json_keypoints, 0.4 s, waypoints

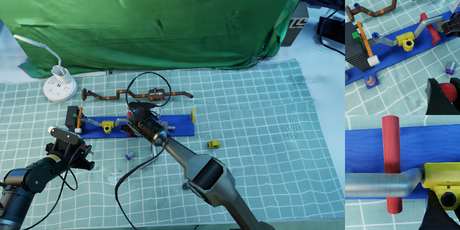R 393 64 43, 23 6 -97, -4 -100 -7, 24. L 285 224 191, 58 -27 -77, -42 -91 0, 18. Camera 48 -27 902, 43 -3 -90, -3 -100 2
{"right": {"points": [365.4, 57.2, 159.7, 393.7, 85.9, 44.6, 391.9, 42.2, 41.6]}, "left": {"points": [214.8, 255.6, 283.4, 276.8, 206.6, 191.1, 292.6, 240.7, 191.3]}}

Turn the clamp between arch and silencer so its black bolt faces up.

{"right": {"points": [372.0, 56.2, 162.6, 396.8, 79.2, 46.4, 396.9, 48.4, 44.5]}, "left": {"points": [214.4, 256.1, 282.7, 279.7, 213.9, 190.7, 289.0, 234.0, 190.7]}}
